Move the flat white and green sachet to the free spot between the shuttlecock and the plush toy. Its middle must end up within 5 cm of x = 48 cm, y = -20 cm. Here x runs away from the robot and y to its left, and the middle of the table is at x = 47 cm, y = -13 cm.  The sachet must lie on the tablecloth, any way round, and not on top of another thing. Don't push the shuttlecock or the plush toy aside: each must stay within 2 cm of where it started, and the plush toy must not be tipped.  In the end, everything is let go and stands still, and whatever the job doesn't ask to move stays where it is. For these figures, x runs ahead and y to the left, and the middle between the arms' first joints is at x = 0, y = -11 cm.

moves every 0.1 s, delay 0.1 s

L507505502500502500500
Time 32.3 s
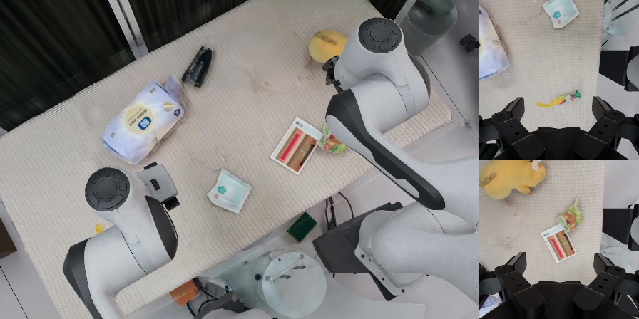C578 R556780344501600501551500414085e615695242 L450778280500600500550500414085e509695177

L515511504500504500500
L527519509500507500500
L532524510500509500500
L539530513501514500500
L543536514501518500500
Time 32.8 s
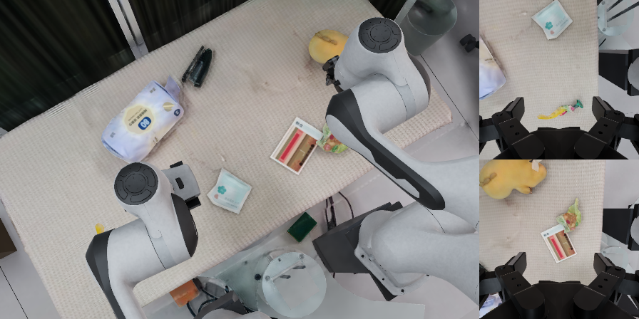C578 R556780344501600501551500414085e615695242 L462786283500600500539500408085e507695177

L546540515500522500500
L545541515500523500500
L543542516500523499500
L542544514500524499500
L539547513500524500500
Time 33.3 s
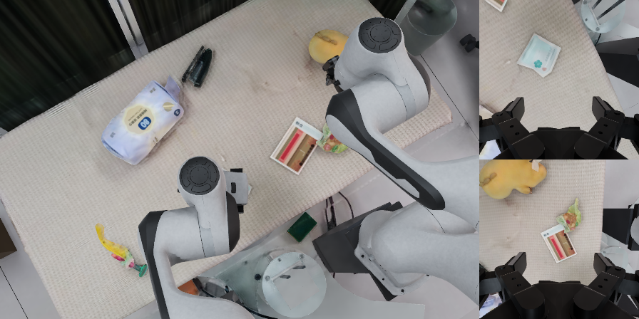C578 R556780344501600501551500414085e615695242 L485806290499600499497499400085e499691186

L537548514501523500500
L531549512500519499500
L528549510500517499500
L520544508500513500500
L515540507501510500500
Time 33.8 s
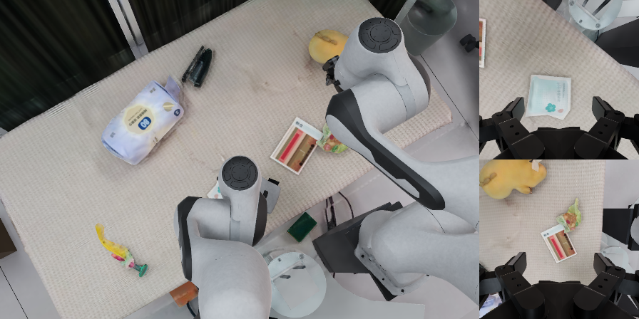C578 R556780344501600501551500414085e615695242 L501831295500600499461499408085e495687214

L508534505500506500500
L505530504
L502522503
L501517503
L499508501
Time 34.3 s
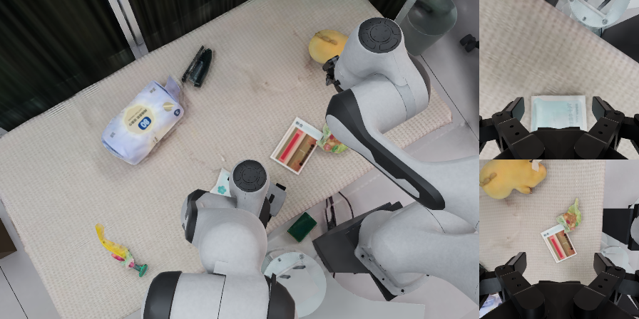C578 R556780344501600501551500414085e615695242 L505847297500600499454499411085e493691235

L500503501
hold
hold
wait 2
L500503500
L499506500
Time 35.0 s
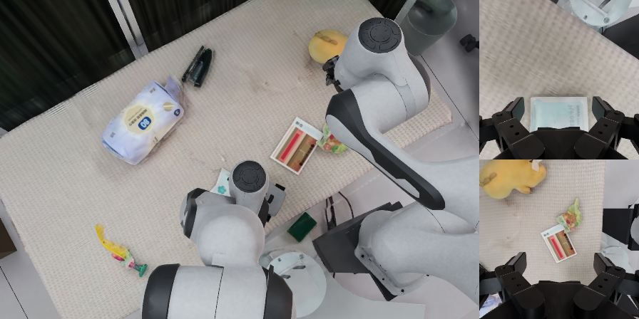C578 R556780344501600501551500414085e615695242 L505848297500600499454499411085e492692238

L500506500
L500506501
L500506501
L499506500
L499507501
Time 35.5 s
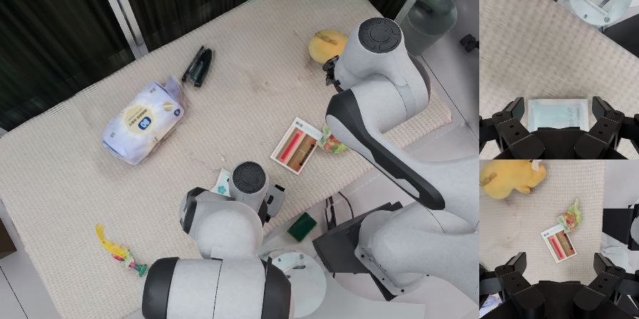C578 R556780344501600501551500414085e615695242 L505851297500600499454499411085e492693241

L500506501
L501507501
L501506501
L500505501
L500505501
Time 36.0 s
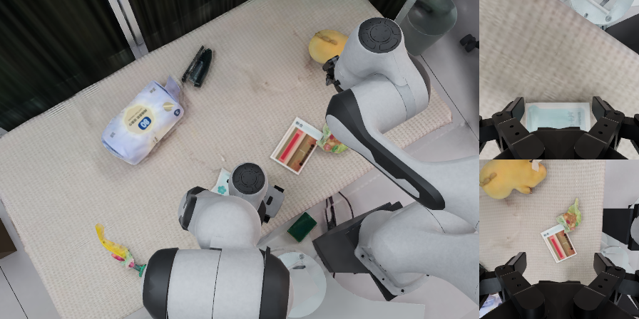C578 R556780344501600501551500414085e615695242 L505853297500600499454499411085e492695244

L500505500
L501505501
L500505501
L500506501
L500506501
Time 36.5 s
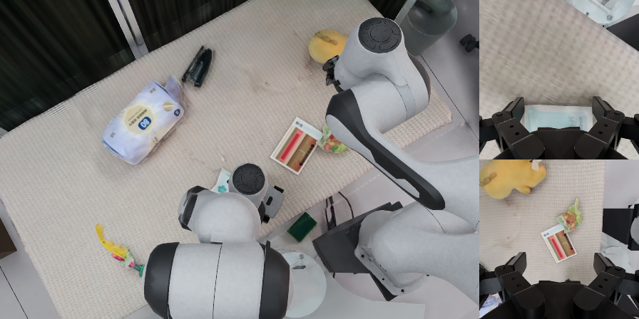C578 R556780344501600501551500414085e615695242 L505855297500600499454499411085e492696246

L500505501
L500506500
L500500500
hold
hold
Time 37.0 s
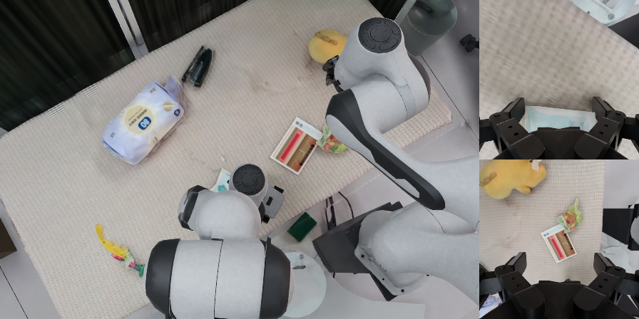C578 R556780344501600501551500414085e615695242 L505856297499600500454499411085e492696247

hold
hold
hold
hold
hold
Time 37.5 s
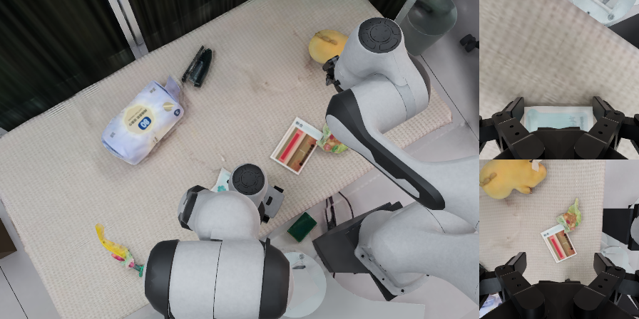C578 R556780344501600501551500414085e615695242 L505856297500600500454499411085e492696247

L500500500
hold
L500500500500500500494
L500499500500500500494
L500500499500500500489
L500500499500500500490
L500500499500500500490
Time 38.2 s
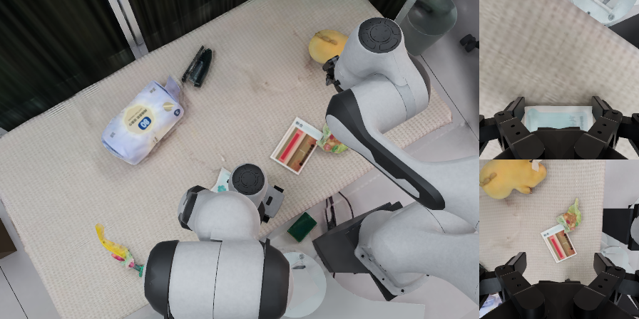C578 R556780344501600501551500414085e615695242 L505856297500600500454500411082e492696246

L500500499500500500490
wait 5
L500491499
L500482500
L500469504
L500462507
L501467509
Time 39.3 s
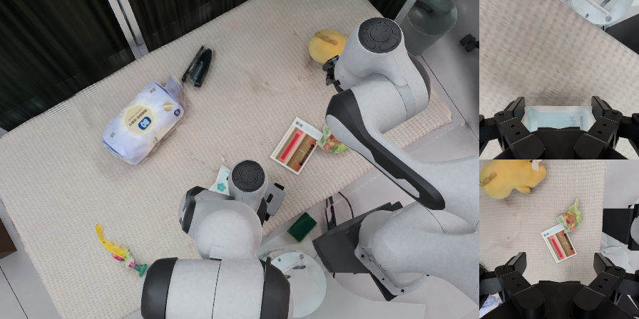C578 R556780344501600501551500414085e615695242 L505848298500600500454500411082e492692239

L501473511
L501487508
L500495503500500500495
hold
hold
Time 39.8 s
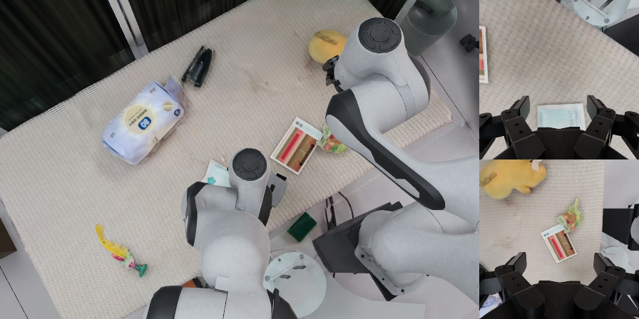C578 R556780344501600501551500414085e615695242 L505840301500600499454499411072e494689230

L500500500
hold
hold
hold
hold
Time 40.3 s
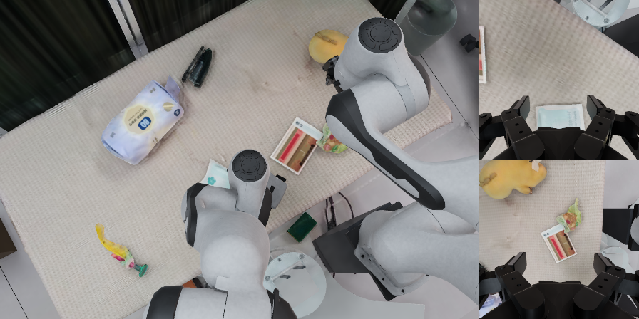C578 R556780344501600501551500414085e615695242 L505840301500600499454499411072e493689230

hold
hold
L494504503499499500513
L487509506500498500513
L483516508500497501510
L484519508500497501500
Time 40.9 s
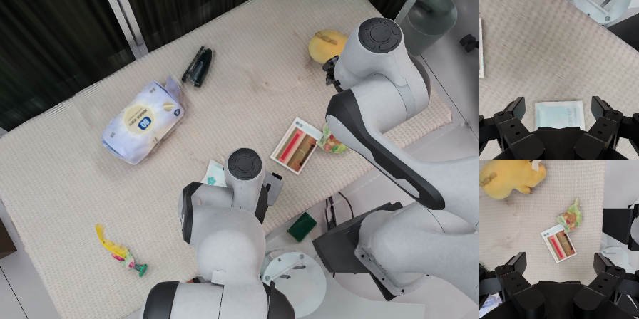C578 R556780344501600501551500414085e615695242 L502842302500600499456499410084e492690233

L491517505
L494514505
L497507502
L499503501
hold
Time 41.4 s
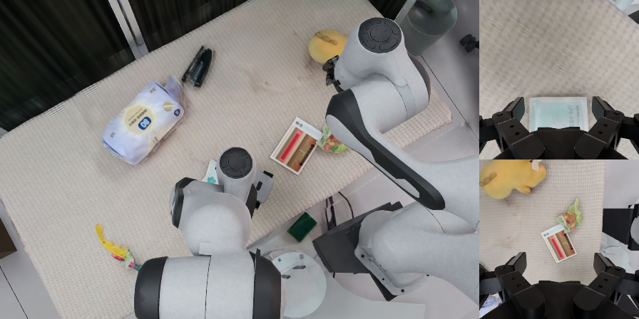C578 R556780344501600501551500414085e615695242 L498849304500600499458499409084e489693242

hold
hold
hold
L500502500
L500504500
L500506500
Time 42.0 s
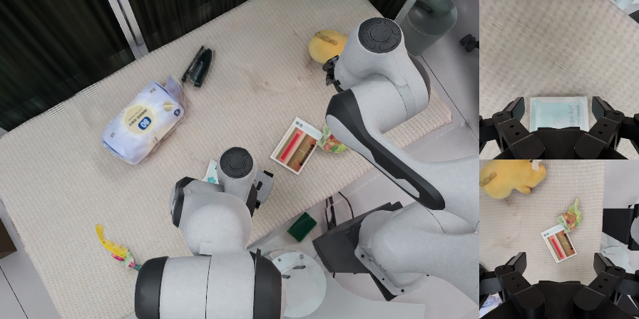C578 R556780344501600501551500414085e615695242 L498849304499600499458499409084e489694242

L500507500
L500508501
L501508501
L500507501
L500506501
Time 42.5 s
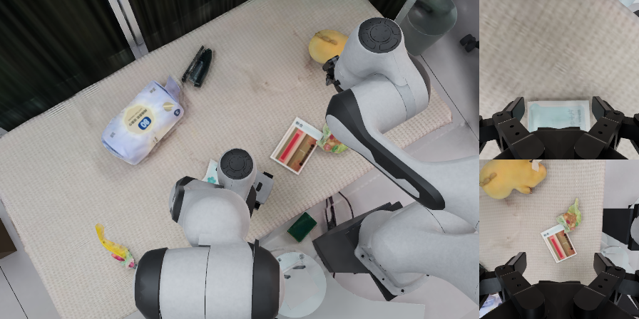C578 R556780344501600501551500414085e615695242 L498852304499600499458499409084e489695245

L500505501
L501505501
L500505500
L500505500
L500506501
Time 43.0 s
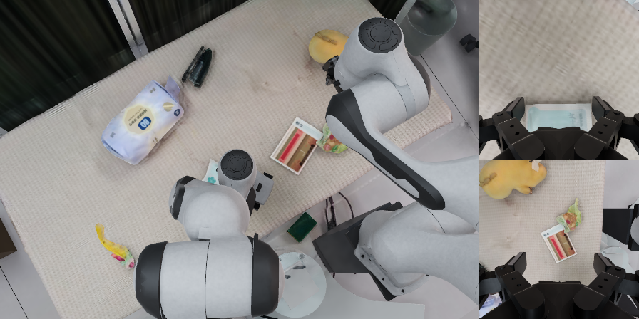C578 R556780344501600501551500414085e615695242 L498854304499600499458499409084e489696248

L501506501
L500505501
L499505500
L499506500
L499507500
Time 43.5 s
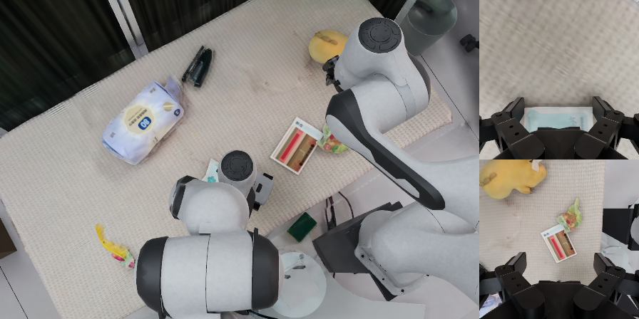C578 R556780344501600501551500414085e615695242 L498856304499600499458499409085e489697250

L500500500
hold
L500499500
hold
hold
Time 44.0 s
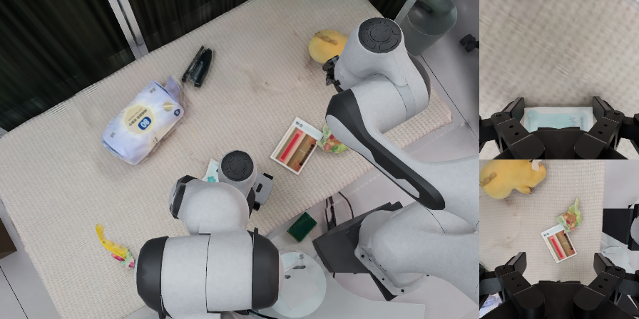C578 R556780344501600501551500414085e615695242 L498856304499600499458499409085e489697250

hold
hold
hold
hold
hold
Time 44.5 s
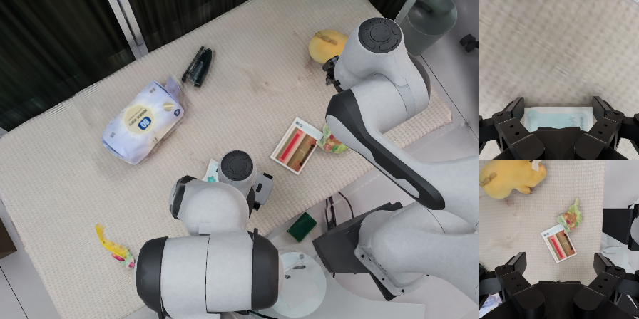C578 R556780344501600501551500414085e615695242 L498856304499600499458499409085e489697249

L500500500
L500499500
L500499500500500500495
L500499500500500500495
L500499499500500500489
L500500499500500500491
L500500499500500500491
L500500499500500500491
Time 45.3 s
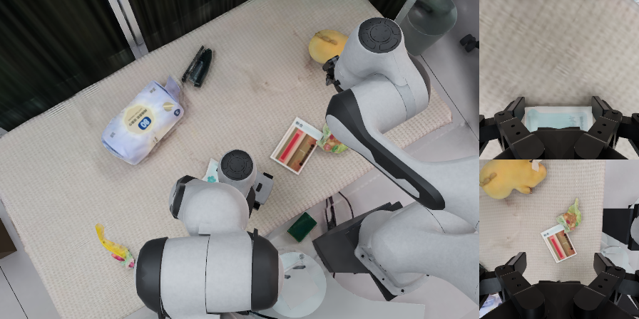C578 R556780344501600501551500414085e615695242 L498856304499600499458499409082e489697248

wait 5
L500491500
L500482501
L501468505
L502463508
L503468511
L503475512
